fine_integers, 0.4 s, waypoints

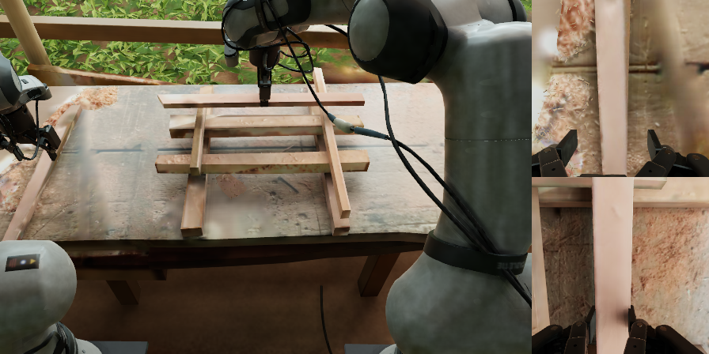R 664 -38 144, 0 0 -100, 100 4 0, 38. L 520 541 52, 0 0 -100, 2 -100 0, 81. Camera -180 -37 797, 66 -1 -75, 1 -100 2
66421,-3772,14434,21700,22692,-29,3833,51985,54124,5160,31386,313,7,8134

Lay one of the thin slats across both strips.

66218,-3829,12459,21756,22725,-51,44,52317,54281,2790,31395,335,22,8143
